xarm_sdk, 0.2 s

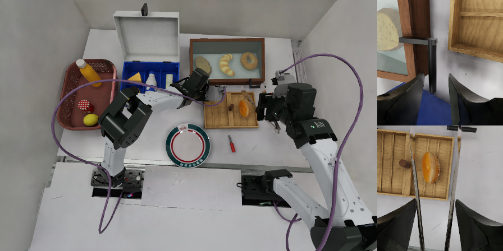R 274 -262 184, 70 11 -70, 16 -99 0, 57. L 417 -5 47, 54 -39 -74, -82 -6 -56, 32. Camera -26 25 839, 31 0 -95, 5 -100 2
right.set_servo_cartesian([273.7, -262.1, 184.4, 179.7, -45.5, 9.3])
right.set_gripper_position(560)
left.set_servo_cartesian([417.1, -5.0, 47.4, -142.8, -20.9, -100.8])
left.set_gripper_position(318)

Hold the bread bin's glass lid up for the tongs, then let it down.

right.set_servo_cartesian([273.7, -262.1, 184.4, 179.8, -45.4, 9.4])
right.set_gripper_position(529)
left.set_servo_cartesian([427.7, -13.3, 41.8, -141.9, -21.4, -101.1])
left.set_gripper_position(314)
